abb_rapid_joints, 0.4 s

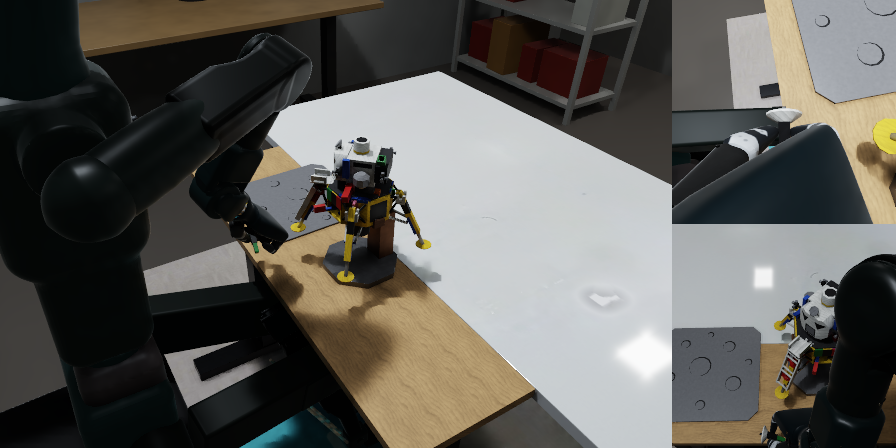R joints -108 6 135 -29 110 5 -69, 288 66 64, 8 59 -80, 98 -19 -4, 9, tips -31 67 212, -23 95 205, -28 67 143, -46 80 131, -69 90 130. L joints 44 7 21 -35 -52 -4 -20, 183 286 260, 67 -36 65, 73 47 -49, 68, tips 2 46 219, -3 132 213, 16 74 153, 34 84 140, 58 94 142. Camera -34 -789 747, 42 69 -58, 85 -52 -1
T_ROB_R: MoveAbsJ [-108.4,5.6,135.4,-29.4,110.4,4.9,-69.4], vmax, fine, tool0;
T_ROB_R: g_MoveTo 9.5;
T_ROB_R: Set_thumb [-31.4,66.6,212.2];
T_ROB_R: Set_index [-22.8,94.7,205.4];
T_ROB_R: Set_middle [-28.0,66.8,143.3];
T_ROB_R: Set_ring [-45.8,79.9,130.8];
T_ROB_R: Set_little [-69.2,89.6,130.0];
T_ROB_L: MoveAbsJ [44.0,7.3,20.7,-35.2,-51.5,-4.4,-20.4], vmax, fine, tool0;
T_ROB_L: g_MoveTo 67.9;
T_ROB_L: Set_thumb [2.1,46.5,218.6];
T_ROB_L: Set_index [-2.7,132.1,213.3];
T_ROB_L: Set_middle [15.7,73.5,152.9];
T_ROB_L: Set_ring [34.2,84.2,140.5];
T_ROB_L: Set_little [58.2,94.2,142.2];

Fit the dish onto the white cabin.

T_ROB_R: MoveAbsJ [-106.7,-18.6,142.1,-43.8,79.6,-0.9,-70.1], vmax, fine, tool0;
T_ROB_R: g_MoveTo 0.0;
T_ROB_R: Set_middle [-27.9,66.8,143.1];
T_ROB_L: g_MoveTo 72.7;
T_ROB_L: Set_thumb [2.1,46.7,218.6];
T_ROB_L: Set_index [-2.5,131.7,213.4];
